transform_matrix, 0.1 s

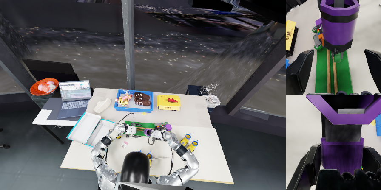R 355 -89 121, 42 54 -73, 88 -5 47, 51. L 344 17 153, 20 -88 -44, -88 4 -48, 69. Camera -85 -15 1019, 67 5 -74, 11 -99 3
right matrix: -0.212 0.882 0.420 0.355 0.840 -0.055 0.540 -0.089 0.499 0.467 -0.730 0.121; gripper: 0.051
left matrix: -0.437 -0.878 0.196 0.344 -0.478 0.041 -0.878 0.017 0.762 -0.477 -0.437 0.153; gripper: 0.069

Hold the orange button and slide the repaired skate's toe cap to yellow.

right matrix: -0.223 0.876 0.427 0.357 0.838 -0.052 0.544 -0.089 0.499 0.479 -0.722 0.125; gripper: 0.010
left matrix: -0.436 -0.878 0.197 0.344 -0.478 0.041 -0.877 0.017 0.762 -0.476 -0.438 0.153; gripper: 0.070
